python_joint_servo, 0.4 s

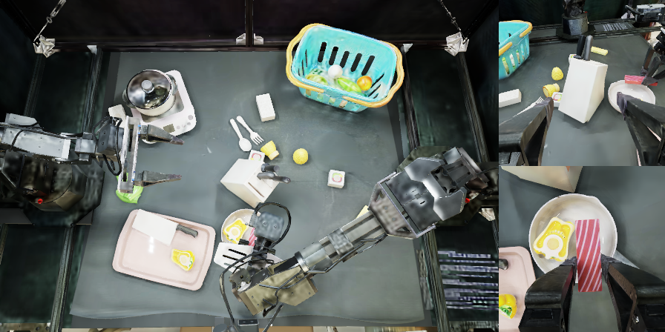R joints 28 41 -27 -25 93 142, -153 -8 69, 51 -3 -86, -30 -94 -15, 23. L joints 3 -37 73 8 -24 -2, 9 149 189, -2 -97 -22, -100 3 -5, 68. Camera -261 -1 903, 33 0 -94, 0 -100 0
right.servo_j([0.495, 0.709, -0.479, -0.444, 1.625, 2.479])
right.gripper.move(0.023)
left.servo_j([0.051, -0.654, 1.267, 0.142, -0.415, -0.043])
left.gripper.move(0.068)

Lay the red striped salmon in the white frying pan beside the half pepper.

right.servo_j([0.466, 0.725, -0.441, -0.430, 1.597, 2.539])
right.gripper.move(0.000)
